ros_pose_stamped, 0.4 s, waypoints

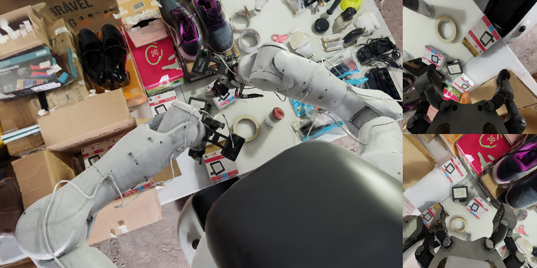R 452 -170 220, 46 35 -82, 63 -77 2, 113. L 293 -52 200, -19 -25 -95, -52 85 -12, 120. Camera 207 33 1069, 14 -9 -99, -55 -83 0
right_pose: {position: {x: 0.4517, y: -0.1701, z: 0.2203}, orientation: {x: -0.897, y: -0.323, z: -0.289, w: 0.093}}
right_gripper: {position: 0.1125}
left_pose: {position: {x: 0.2931, y: -0.0522, z: 0.1997}, orientation: {x: 0.259, y: -0.952, z: 0.098, w: 0.128}}
left_gripper: {position: 0.1202}

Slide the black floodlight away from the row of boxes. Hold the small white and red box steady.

right_pose: {position: {x: 0.4501, y: -0.0923, z: 0.1597}, orientation: {x: -0.895, y: -0.363, z: -0.240, w: 0.099}}
right_gripper: {position: 0.1117}
left_pose: {position: {x: 0.2535, y: -0.0557, z: 0.1457}, orientation: {x: 0.051, y: -0.996, z: 0.045, w: 0.064}}
